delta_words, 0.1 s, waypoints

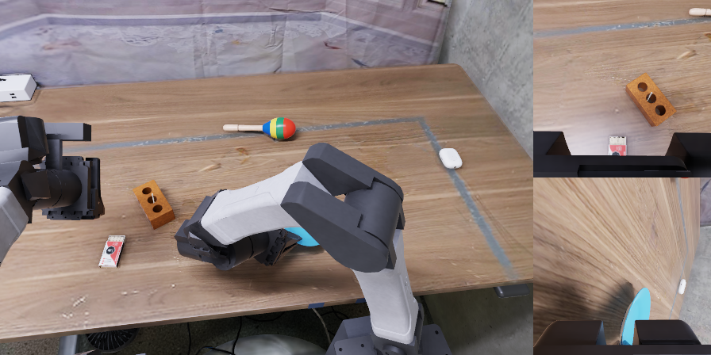R 65 654 366, 52 59 61, 41 -81 43, 3. L -311 557 369, 2 78 62, 100 -1 -1, 32. Camera 699, 1 78 63, 100 -1 0

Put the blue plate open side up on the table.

R right 4 down 22 away 1 tipright 2 close 3 L right 0 tipaway 0 open 1
